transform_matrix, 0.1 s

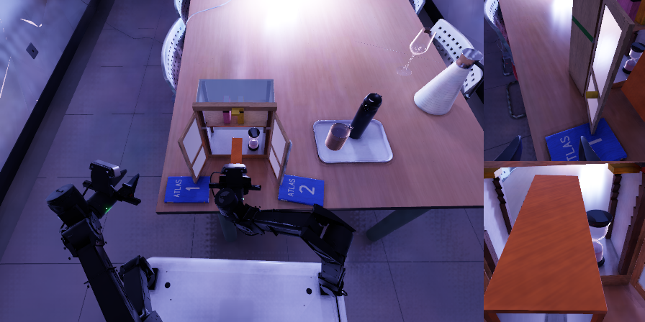R 343 12 152, 98 1 -19, -1 -100 -6, 36. L 240 307 293, 89 -30 -35, -32 -95 -1, 38. Camera -100 -38 962, 51 3 -86, 3 -100 -2
right matrix: 0.191 -0.005 0.982 0.343 -0.060 -0.998 0.006 0.012 0.980 -0.060 -0.191 0.152; gripper: 0.036
left matrix: 0.325 -0.318 0.891 0.240 -0.118 -0.948 -0.295 0.307 0.938 -0.009 -0.345 0.293; gripper: 0.038

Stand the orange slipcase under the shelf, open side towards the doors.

right matrix: 0.183 0.004 0.983 0.352 -0.031 -0.999 0.009 0.018 0.983 -0.033 -0.182 0.151; gripper: 0.000
left matrix: 0.324 -0.317 0.891 0.240 -0.118 -0.948 -0.294 0.308 0.939 -0.010 -0.345 0.293; gripper: 0.039
